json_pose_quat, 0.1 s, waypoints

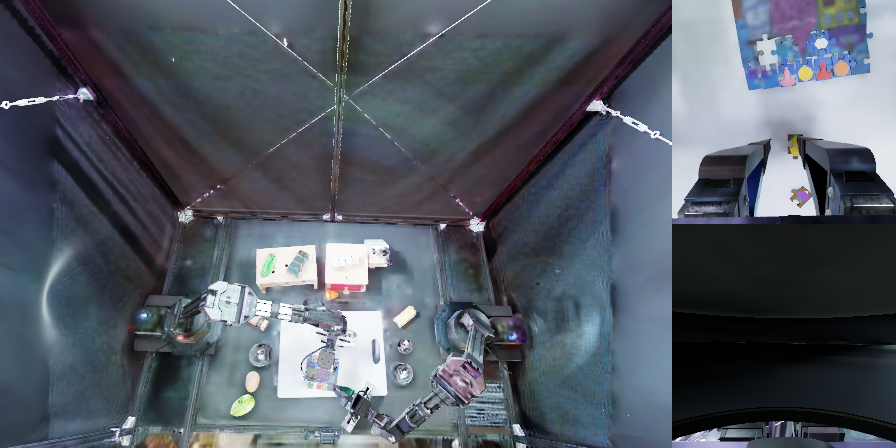R -189 -23 20, 53 78 -34, -83 56 -1, 0. L -46 -15 31, -16 1 -99, 26 97 -4, 21. Camera -205 19 1252, 44 -2 -90, 2 -100 4
{"right": {"position": [-0.189, -0.023, 0.020], "rotation": [0.507, -0.388, 0.722, 0.266], "gripper": 0.000}, "left": {"position": [-0.046, -0.015, 0.031], "rotation": [0.079, -0.130, -0.988, 0.007], "gripper": 0.021}}

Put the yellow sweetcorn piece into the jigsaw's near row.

{"right": {"position": [-0.187, -0.025, 0.016], "rotation": [0.504, -0.389, 0.726, 0.261]}, "left": {"position": [-0.043, -0.012, 0.028], "rotation": [0.080, -0.124, -0.989, 0.003], "gripper": 0.022}}
